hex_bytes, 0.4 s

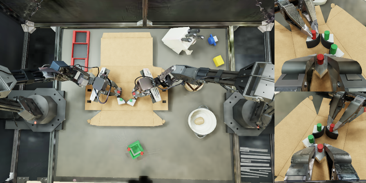R -37 808 74, -79 53 -31, -36 0 93, 13. L -112 809 83, 79 54 -31, -36 0 -93, 12. Camera 860, -3 99 10, 100 3 0

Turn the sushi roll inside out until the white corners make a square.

83A848859A46800698FFF83E7C28605B880E96AFFF
